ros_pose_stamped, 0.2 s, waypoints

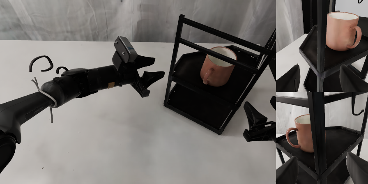R 291 -295 256, 95 24 -19, 25 -97 1, 66. L 422 -45 231, 42 -88 -21, -90 -44 1, 54. Camera -6 -10 707, 59 2 -81, 3 -100 0
right_pose: {position: {x: 0.2909, y: -0.2949, z: 0.2557}, orientation: {x: -0.766, y: -0.100, z: -0.630, w: 0.074}}
right_gripper: {position: 0.0657}
left_pose: {position: {x: 0.4218, y: -0.0451, z: 0.2313}, orientation: {x: 0.663, y: -0.410, z: 0.528, w: 0.337}}
left_gripper: {position: 0.0537}

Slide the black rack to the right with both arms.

right_pose: {position: {x: 0.2889, y: -0.2921, z: 0.2529}, orientation: {x: -0.765, y: -0.095, z: -0.631, w: 0.087}}
right_gripper: {position: 0.0661}
left_pose: {position: {x: 0.4216, y: -0.0451, z: 0.2411}, orientation: {x: 0.661, y: -0.405, z: 0.535, w: 0.335}}
left_gripper: {position: 0.0543}
